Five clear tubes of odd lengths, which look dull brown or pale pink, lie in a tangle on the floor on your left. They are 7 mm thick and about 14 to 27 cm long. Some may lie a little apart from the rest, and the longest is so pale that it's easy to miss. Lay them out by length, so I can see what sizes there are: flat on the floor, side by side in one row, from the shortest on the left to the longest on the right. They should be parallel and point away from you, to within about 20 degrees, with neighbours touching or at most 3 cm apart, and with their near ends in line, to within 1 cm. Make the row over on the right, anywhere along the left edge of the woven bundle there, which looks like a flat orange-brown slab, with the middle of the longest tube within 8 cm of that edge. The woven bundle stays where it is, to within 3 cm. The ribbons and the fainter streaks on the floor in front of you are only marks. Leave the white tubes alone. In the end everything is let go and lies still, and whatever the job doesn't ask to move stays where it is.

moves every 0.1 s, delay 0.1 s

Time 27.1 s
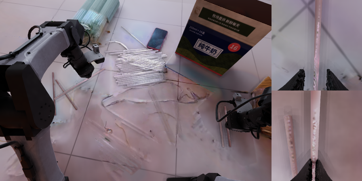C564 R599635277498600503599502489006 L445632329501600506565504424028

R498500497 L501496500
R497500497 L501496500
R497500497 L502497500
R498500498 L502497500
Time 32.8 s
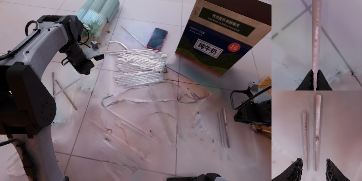C564 R597615280493600503599507489031 L448625330506600505570499428006

R400474508502501536500 L582452459483476456500
R399475512504502537500 L592464457476475452500
R401474516505504537500 L597470459473474451500
R402473518506505537500 L598472460472473451500
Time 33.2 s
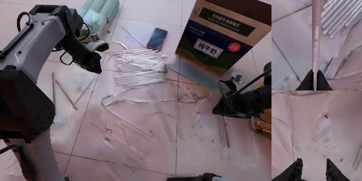C564 R572609284464593502593536493031 L469615322541591495578462450006

R402474517505505538500 L590467469478474458500
R402475516505505538500 L583459481487475464500
R405478518505506537500 L571456492496481474500
R407479522507506535500 L560457497501487481500
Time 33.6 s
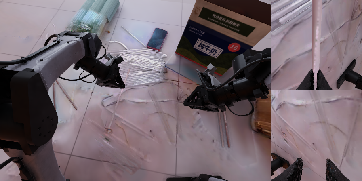C564 R544605289437578503577563492031 L494616309570569484568428488006

R415486523507506529500 L546461502505492486500
R423492523507505523500 L535467501506495489500
R437498521507505516500 L522470502506496491500
R448502519507505512500 L513471503507498492500
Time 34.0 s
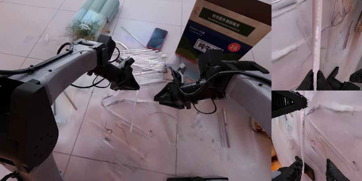C564 R517607293422563504562578490031 L507613308577563488563423498006

R462501516507504510500 L508470503508499493500
R470500514507503509500 L507470501508500493500
R481497511506502507500 L506470500508501493500
R487497507505501506500 L506470499508501493500
